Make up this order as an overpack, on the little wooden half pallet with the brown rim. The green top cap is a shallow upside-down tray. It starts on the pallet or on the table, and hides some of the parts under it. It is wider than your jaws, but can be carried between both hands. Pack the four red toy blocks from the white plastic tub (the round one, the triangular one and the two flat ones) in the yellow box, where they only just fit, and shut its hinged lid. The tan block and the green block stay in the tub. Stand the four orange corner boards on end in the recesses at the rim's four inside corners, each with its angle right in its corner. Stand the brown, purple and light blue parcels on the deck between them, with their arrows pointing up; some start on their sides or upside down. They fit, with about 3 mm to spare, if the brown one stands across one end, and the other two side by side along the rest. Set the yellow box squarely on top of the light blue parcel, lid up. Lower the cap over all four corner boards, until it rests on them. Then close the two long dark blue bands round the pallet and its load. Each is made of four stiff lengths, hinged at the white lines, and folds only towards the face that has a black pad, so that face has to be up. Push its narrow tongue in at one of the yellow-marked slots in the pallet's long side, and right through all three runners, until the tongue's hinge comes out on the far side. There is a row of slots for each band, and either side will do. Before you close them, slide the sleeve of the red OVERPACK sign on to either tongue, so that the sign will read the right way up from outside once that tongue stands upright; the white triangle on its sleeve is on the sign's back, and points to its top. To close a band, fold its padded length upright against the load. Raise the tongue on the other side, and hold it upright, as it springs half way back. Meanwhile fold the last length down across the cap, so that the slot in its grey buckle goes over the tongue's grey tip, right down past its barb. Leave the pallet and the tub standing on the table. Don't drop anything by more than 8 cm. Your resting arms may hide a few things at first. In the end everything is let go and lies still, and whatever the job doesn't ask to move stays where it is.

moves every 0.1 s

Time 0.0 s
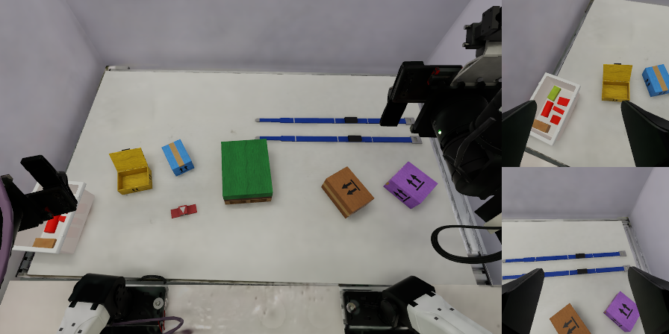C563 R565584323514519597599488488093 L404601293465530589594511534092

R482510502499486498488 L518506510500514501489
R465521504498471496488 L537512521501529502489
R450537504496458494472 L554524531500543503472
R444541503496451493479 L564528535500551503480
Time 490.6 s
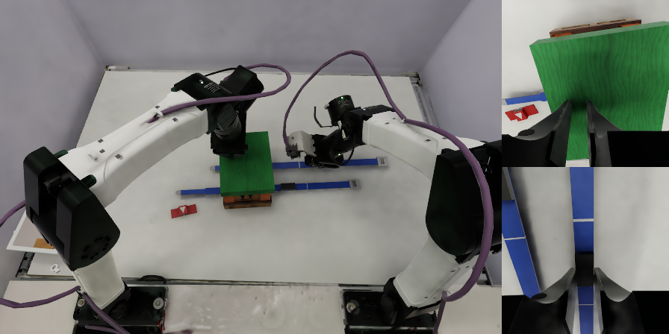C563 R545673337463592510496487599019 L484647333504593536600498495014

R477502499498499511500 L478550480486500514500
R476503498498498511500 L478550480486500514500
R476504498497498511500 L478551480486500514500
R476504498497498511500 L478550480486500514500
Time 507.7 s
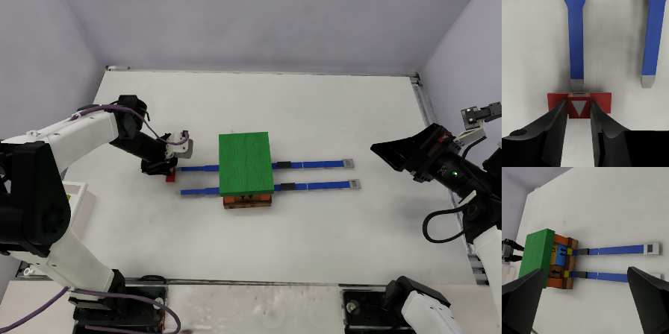C563 R568628321453530583573566518091 L441672333551586504505502400022

L497501502
L497500503
L498499503
L498498503
L498498503
L498498503
L498498503
L499498503
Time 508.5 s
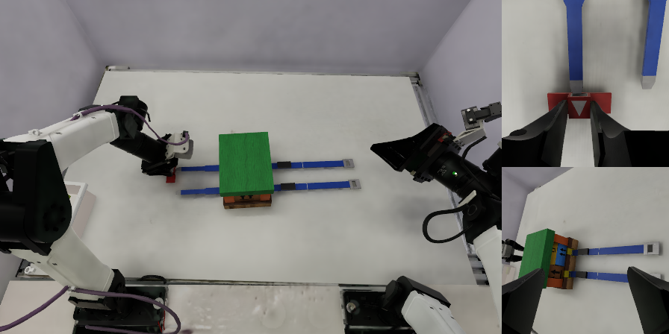C563 R568628321453530583573566518091 L441673333551586504505501400022

L499498503
L499499502
hold
hold
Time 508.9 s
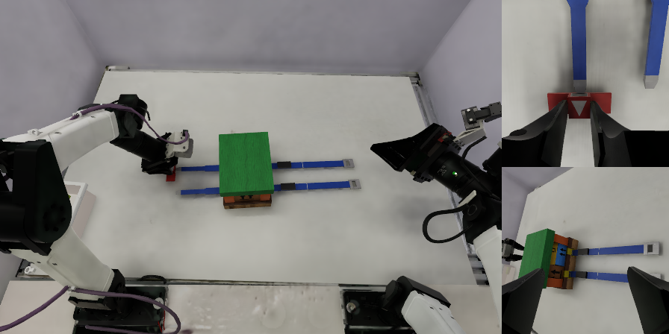C563 R568628321453530583573566518091 L441672334551586504505502400022

hold
L502501499
L505501498499499500490
L508501498
L511501498
L509501498
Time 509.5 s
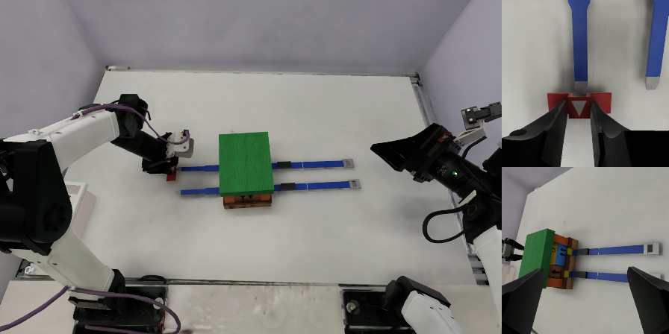C563 R568628321453530583573566518091 L441672334551586505504503400022

L510501498
L510501498
L508501498
L506501498
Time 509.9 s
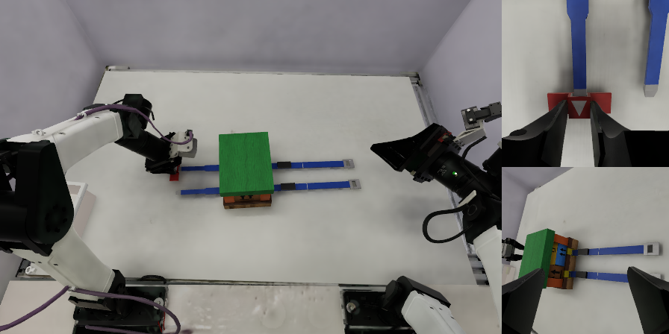C563 R568628321453530583573566518091 L443672334551586505504503400022

L504501498
L503501498
L503501498
L503501498
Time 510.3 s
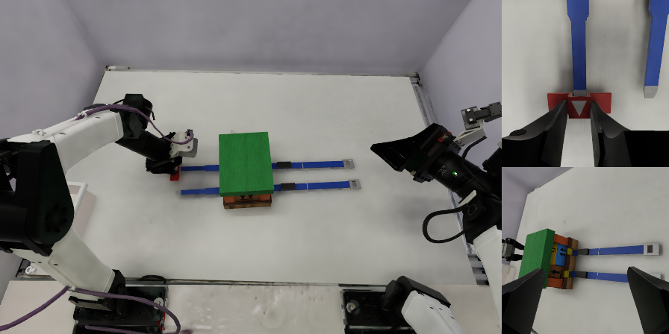C563 R568628321453530583573566518091 L444672334551586505505502400022

L503501498
L502501498
L501501498
L499501498
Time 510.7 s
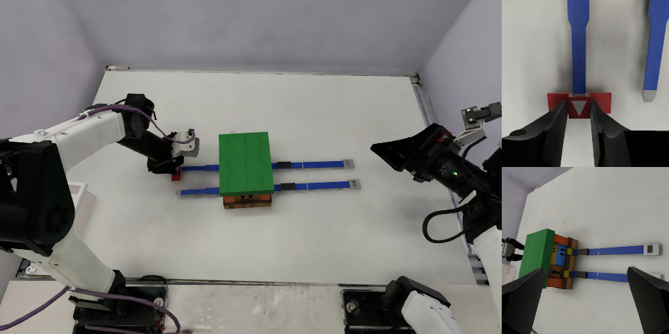C563 R568628321453530583573566518091 L444672334551586505506502400022

L499501498
L499501498
L499501498
L499501498
L499501498
L499501498
L499501498
L499501498
L499501498
hold
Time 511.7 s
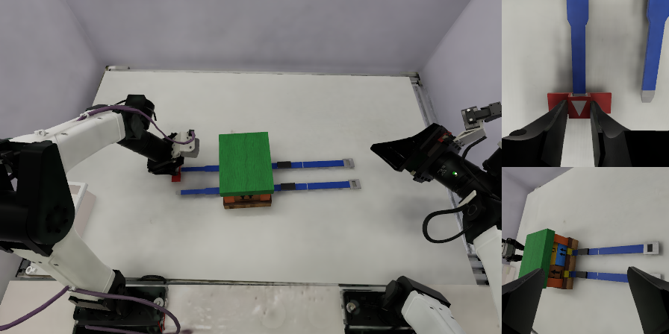C563 R568628321453530583573566518091 L444673334551586504506501400022

hold
hold
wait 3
L501500503502499505490
L503500504503497510490
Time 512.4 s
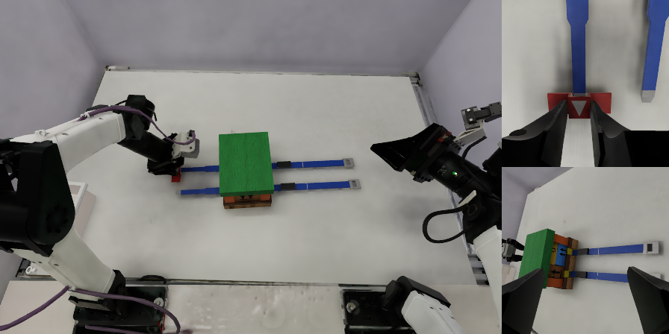C563 R568628321453530583573566518091 L445673334549587504506502400022

L512496508503497509490
L520491511504497505490
L523490513504497501490
L524490516504497500490
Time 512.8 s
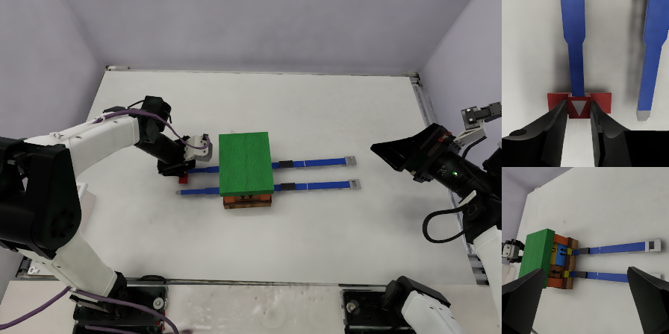C563 R568628321453530583573566518091 L450674333544589504505502400022

L518490516504497499490
L518492514503497499490
L516495512502497499490
L516497510501497499490
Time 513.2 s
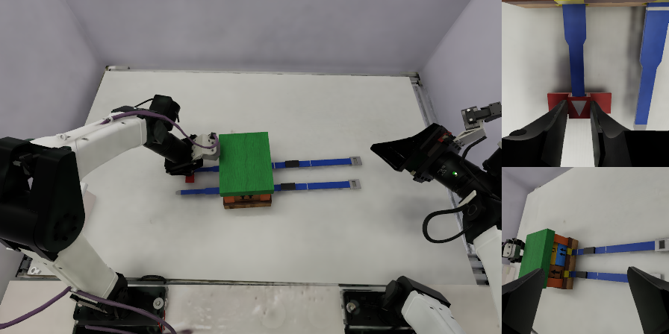C563 R568628321453530583573566518091 L455673333545589505506503400022

L514497510
L512497509
L512497509501499499490
L513498508
